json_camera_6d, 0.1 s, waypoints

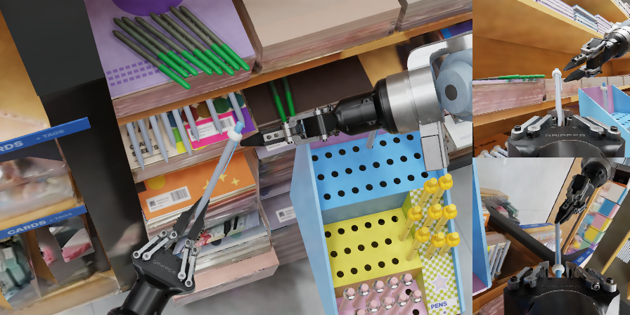R 20 -21 1019, -92 23 33, -31 12 -94, 27. L -45 63 1047, 48 -83 29, 88 46 -14, 9. Camera 1162, 0 -46 -89
{"right": {"position": [0.020, -0.021, 1.019], "rotation": [0.252, 0.967, 0.036, -0.312, 0.116, -0.943], "gripper": 0.027}, "left": {"position": [-0.045, 0.063, 1.047], "rotation": [0.018, -0.324, -0.946, 0.879, 0.456, -0.140], "gripper": 0.009}}

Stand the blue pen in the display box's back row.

{"right": {"position": [-0.004, -0.009, 1.026], "rotation": [0.258, 0.965, 0.039, -0.313, 0.122, -0.942], "gripper": 0.028}, "left": {"position": [-0.046, 0.063, 1.047], "rotation": [0.017, -0.325, -0.946, 0.879, 0.455, -0.140], "gripper": 0.000}}
